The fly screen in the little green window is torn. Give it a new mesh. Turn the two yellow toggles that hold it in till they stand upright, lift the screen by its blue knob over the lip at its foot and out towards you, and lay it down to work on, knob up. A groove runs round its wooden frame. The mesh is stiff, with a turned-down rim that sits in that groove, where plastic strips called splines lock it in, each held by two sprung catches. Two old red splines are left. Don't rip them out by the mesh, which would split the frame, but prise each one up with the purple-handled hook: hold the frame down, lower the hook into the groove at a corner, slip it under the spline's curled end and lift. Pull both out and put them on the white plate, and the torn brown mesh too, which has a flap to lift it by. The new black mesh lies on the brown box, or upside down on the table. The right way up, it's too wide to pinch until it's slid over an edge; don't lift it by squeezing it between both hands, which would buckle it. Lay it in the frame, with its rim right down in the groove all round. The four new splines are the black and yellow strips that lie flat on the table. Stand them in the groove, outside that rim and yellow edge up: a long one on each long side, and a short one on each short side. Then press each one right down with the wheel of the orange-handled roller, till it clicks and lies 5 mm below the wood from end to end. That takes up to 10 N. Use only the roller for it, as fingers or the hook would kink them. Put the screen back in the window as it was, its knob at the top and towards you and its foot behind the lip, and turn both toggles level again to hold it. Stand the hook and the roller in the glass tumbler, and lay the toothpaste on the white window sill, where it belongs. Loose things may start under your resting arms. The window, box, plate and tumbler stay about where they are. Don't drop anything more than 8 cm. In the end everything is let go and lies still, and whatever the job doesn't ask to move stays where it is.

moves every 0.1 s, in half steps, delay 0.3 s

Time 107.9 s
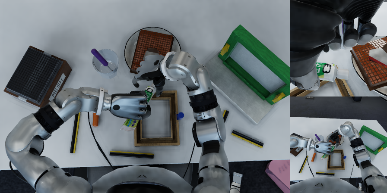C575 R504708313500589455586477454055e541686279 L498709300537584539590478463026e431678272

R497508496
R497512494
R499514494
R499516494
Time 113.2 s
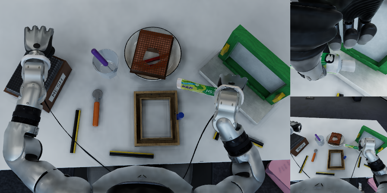C575 R560715309490599488456485411026e564695255 L431705348498597524490476596000e429680269

R563526500513540490490
R555534511507520491490
R537524509503508494490
R520510503
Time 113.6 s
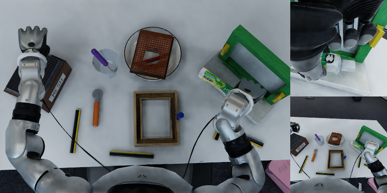C575 R571718308493600501429496429026e564696254 L430706348498597522487478597000e430680270

R510500499
R508498499
R506498499
R506498499
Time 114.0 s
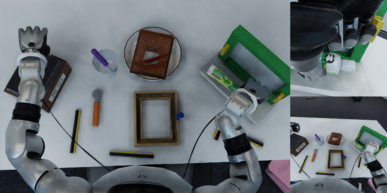C575 R574721309493600503427497432026e563697253 L430706348498598522487478597000e430680270

R506498499
R506498499
R504498499
hold
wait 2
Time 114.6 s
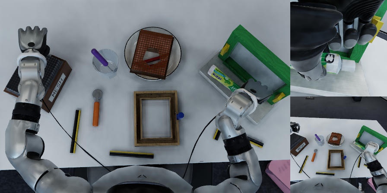C575 R575721309495600503427498432026e563697253 L430706348497597522487478597000e430680270

hold
R504510502500502500490 L498498498505472495514
R507520507500506500490 L497496496509444489510
R509530509502510500490 L495494495514424484515
R507530509502510502490 L489492495514418484512
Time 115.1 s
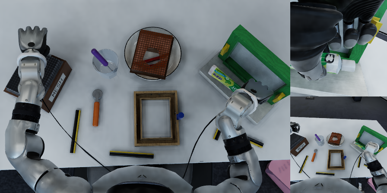C575 R576721309496600503427499432026e562698254 L430706348498598522483478596002e432681271

R503524508502506502490 L485490494514416484517
R501520506 L483494492514416486513
R497512506 L483502490512416487516
R496506503 L481502490509418489512
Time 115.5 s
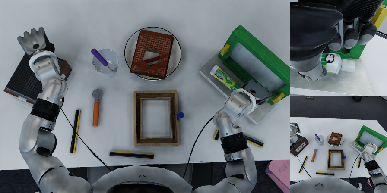C575 R577727310496600503423499436026e560699254 L430704348498596529440476576021e440683276

R496502503502500502514 L477520487504446497506
R494502503502500502506 L480546483498474500500
R494500501502500502516 L486542484498494504500
R494500501500500502517 L499530490
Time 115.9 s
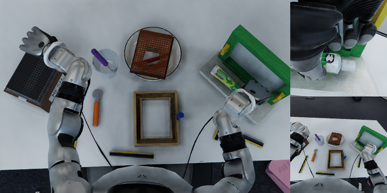C575 R578728310497600503423500436027e560699254 L429705348493594533411479541035e453682283

R492474499501496504509 L496512483501504506500
R491446495501494506500 L491498479501502506500
R474428481504476519500 L489488472503504508500
R458428466506460533500 L494488471501504506500
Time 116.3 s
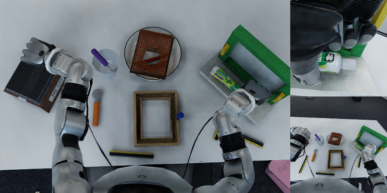C575 R577727310495600504423498436042e561699253 L426713344494595531409482537035e453684282

R447448461489448539500 L496490471501504506500
R444462467473444535500 L497492473501504506500
R446476465466442532500 L500494482501504506500
R445484459465440534500 L505496493501504506500
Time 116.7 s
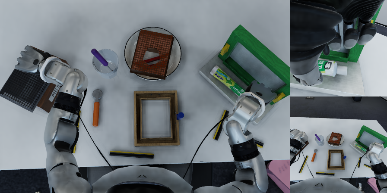C575 R573716305480598501437488424042e567694250 L422712338493595531409481537035e447688278

R443486456471440541500e524466485 L509482507e511502505
R441486454474440545500e522468483 L510470515e516492514
R438488452483444554500 L506442513
R435488453492448560500 L505426507
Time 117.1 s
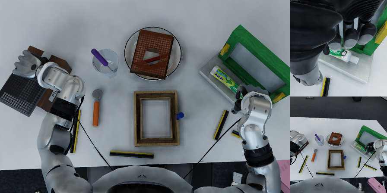C575 R564712299467591473470463412042e571690247 L422711336493594532409480537035e444688276

R439486456504454563500 L506448501
R441484458510458566500e500508466 L508480501
R447482461517466569500e497512459 L508500501
R450480465521472569500 L502498502
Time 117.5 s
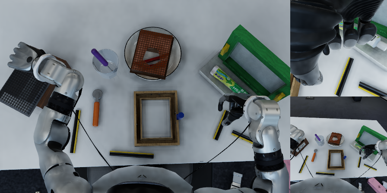C575 R553711291452574453513453413042e573688243 L422700337492594533409479537035e443685278

R453482470531482573500 L502496502e510514499
R461484473536490569500 L502496500e512516500
R469484474540496568500
R475484477544500566500
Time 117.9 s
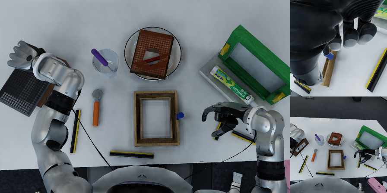C575 R543710284434555450544474414042e570693236 L423700337492594532410480538035e443684279

R488486484529502544500
R499490492515502522500e497502490 L502504500
R502492496505500507500e509492495
R501496496
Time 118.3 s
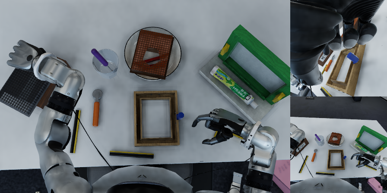C575 R537709281417537459547511413042e564700232 L423700337490594532410478538035e444685278

R499496496
R501496496
hold
hold
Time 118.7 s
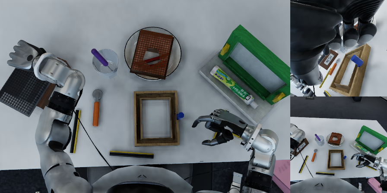C575 R538708281416537460547513413042e564700231 L423700337490594532410478538035e444685278

hold
hold
hold
L487492478484494482500
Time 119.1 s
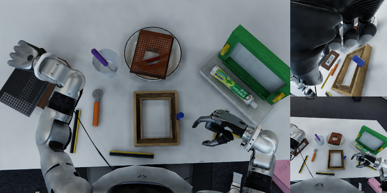C575 R538708280416536460547514413042e564700230 L423700337490594532410478538035e443684278

L471484456470488464500
L461476441461484457500
L468486433458484452500
L475494428460480449505
L475498424465474445505
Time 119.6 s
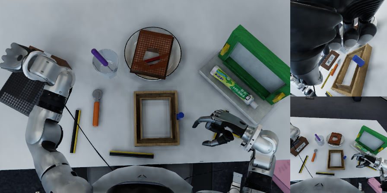C575 R538708280416536460547514413042e564700230 L418697332504598520406497534035e438678277

L479502425471470444500
L482510421471468442500
L488518422475464442500
L488516424481460443500
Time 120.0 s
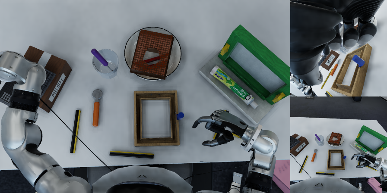C575 R538708280416536460547514413042e564700230 L412694320532595503407531518038e431668274

L491520430487456444505
L492522434491456444505
L491522444501454448500
L490522450509452449500
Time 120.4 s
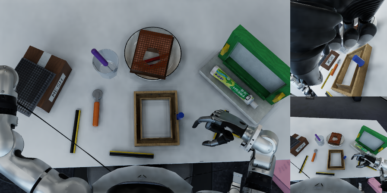C575 R538708280416536460547514413042e564700230 L409697307560580503420560493039e426661269

L489524462514450451500
L487522472520450452500
L482524480528450457500
L476526485533448462500e487514474
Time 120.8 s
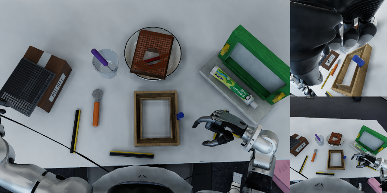C575 R538708280416536460547514413042e564700230 L407702296578559522446580474041e423662264

L480524497537452466505e492516481
L483526504536454468505
L496536512523470481500
L511538528515484490500
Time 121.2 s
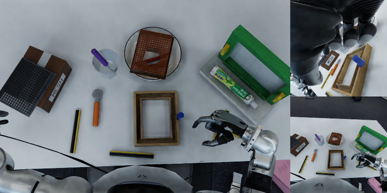C575 R538708280416536460547514413042e564700230 L404708293578535551474594476042e421666260

L507522521506494497500
L497508506502494500500
L490500497
L493500493
